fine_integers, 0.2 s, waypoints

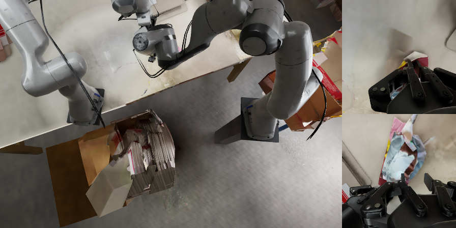R 289 113 72, 41 -9 -91, -89 18 -42, 46. L 421 168 25, -6 -8 -99, 80 -60 1, 12. Camera -304 -10 1147, 22 1 -98, 8 -100 0
28902,11280,7244,-17913,21936,-4946,4565,42122,16758,2534,27594,13858,-1366,1166

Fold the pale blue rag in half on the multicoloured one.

28682,11266,9131,-18152,22220,-4432,4480,42174,17170,4566,27621,13858,-1440,1190
